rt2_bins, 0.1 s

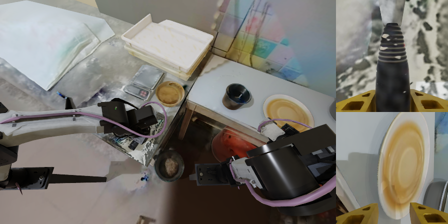R 160 -665 67, 66 -50 -57, 39 -42 82, 29. L 164 -66 38, 13 -11 -99, -51 -86 3, 27. Camera -21 -177 615, 46 -1 -89, -2 -100 0

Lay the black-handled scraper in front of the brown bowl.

0 128 128 128 128 128 128 178 128 128 125 127 128 128 255
